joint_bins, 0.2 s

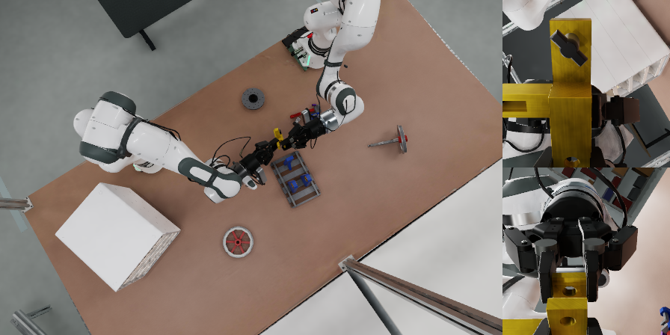R joints 26 4 12 -138 112 113 -85, 336 -5 318, -12 99 -7, 49 0 -87, 25. L joints -21 4 -15 -136 -110 113 -96, 367 15 336, -9 -99 -8, 51 2 -86, 25. Camera 547 -258 1466, -16 9 -98, 56 83 -1

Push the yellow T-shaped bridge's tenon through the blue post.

128 128 128 128 128 128 128 0 128 129 128 128 128 128 128 1
